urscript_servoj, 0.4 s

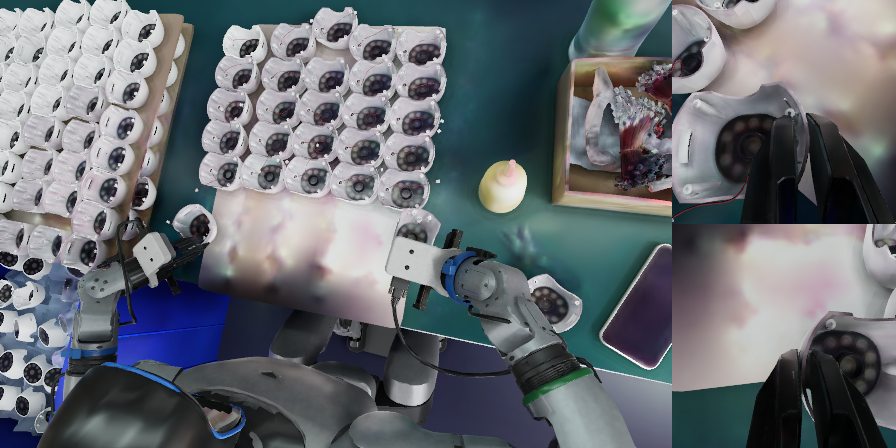R joints -27 -79 40 -25 42 13 41, 215 -106 61, 14 71 -69, 99 -14 6, 6. L joints 35 52 38 -26 -20 17 -60, 189 243 58, 58 -51 -64, -75 -64 -17, 7. Camera 168 -186 709, 12 29 -95, 17 -95 -27
servoj([-0.4779, -1.3802, 0.6942, -0.4399, 0.7328, 0.2333, 0.7154]) # right
rq_move(237) # right
servoj([0.6052, 0.8992, 0.6616, -0.4512, -0.3551, 0.2986, -1.0527]) # left
rq_move(233) # left

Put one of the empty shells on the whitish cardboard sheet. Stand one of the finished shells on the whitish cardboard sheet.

servoj([-0.5176, -1.3601, 0.7023, -0.5386, 0.7585, 0.3702, 0.6172]) # right
rq_move(255) # right
servoj([0.5678, 0.9294, 0.6025, -0.5215, -0.3569, 0.3382, -1.0325]) # left
rq_move(255) # left
